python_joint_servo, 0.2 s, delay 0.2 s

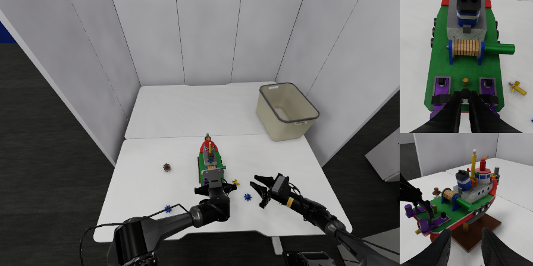R joints -1 68 -20 -70 -50 46, 274 -150 231, 65 72 -23, 74 -67 -1, 31. L joints -65 98 -70 51 58 -97, 290 18 205, 71 2 -70, 5 -100 3, 9. Camera -45 70 929, 65 0 -76, -3 -100 -3
right.servo_j([-0.023, 1.192, -0.351, -1.220, -0.873, 0.799])
right.gripper.move(0.031)
left.servo_j([-1.141, 1.715, -1.230, 0.889, 1.008, -1.691])
left.gripper.move(0.009)

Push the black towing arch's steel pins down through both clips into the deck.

right.gripper.move(0.032)
left.servo_j([-1.136, 1.729, -1.238, 0.883, 1.010, -1.679])
left.gripper.move(0.000)
